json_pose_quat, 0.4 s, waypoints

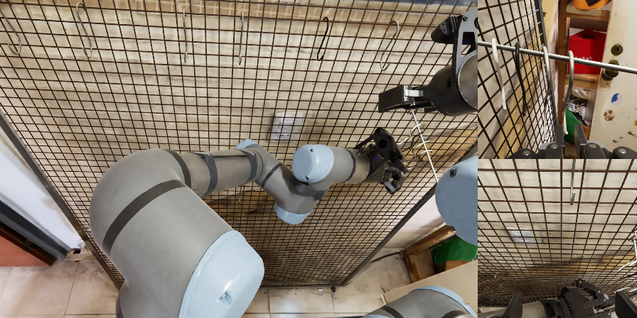R 376 -357 1542, 53 2 -85, 1 -100 -2, 87. L 377 -468 1322, 20 -89 -41, -98 -22 1, 14. Camera -7 -9 1943, 56 -8 -83, -5 -100 6
{"right": {"position": [0.376, -0.357, 1.542], "rotation": [0.011, -0.962, -0.004, -0.274], "gripper": 0.087}, "left": {"position": [0.377, -0.468, 1.322], "rotation": [0.343, 0.655, -0.523, 0.423], "gripper": 0.014}}

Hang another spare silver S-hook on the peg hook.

{"left": {"position": [0.372, -0.451, 1.334], "rotation": [0.343, 0.656, -0.523, 0.423], "gripper": 0.026}}
